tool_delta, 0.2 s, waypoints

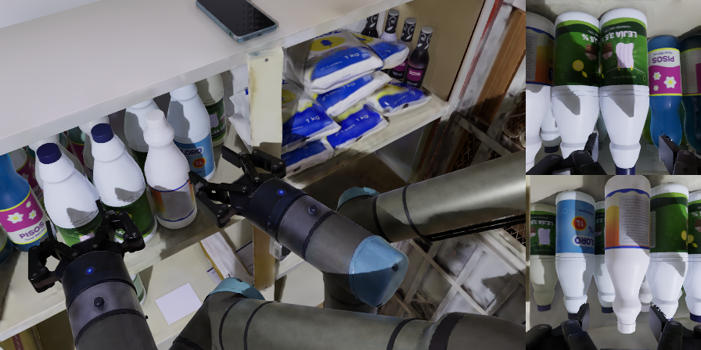R -82 518 489, -73 9 67, -68 -1 -74, 65. L -263 522 391, -48 18 86, -87 0 -49, 66. Camera 712, 0 74 67, 100 0 0

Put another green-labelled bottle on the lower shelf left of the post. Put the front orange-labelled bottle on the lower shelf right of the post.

R501505504499500499501 L495500499500500500501
